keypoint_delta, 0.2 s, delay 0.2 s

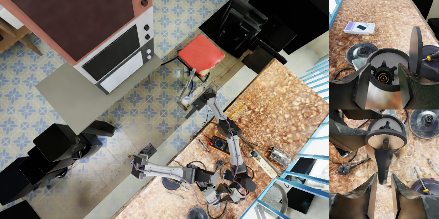R 240 1025 -258, 49 59 -64, -82 6 -57, 23. L 318 1069 -338, -79 1 -62, -62 -3 79, 45. Camera 1271, 0 98 18, 100 0 0

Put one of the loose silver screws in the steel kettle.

R500500500503500502496501497 L499499501497501504505499494
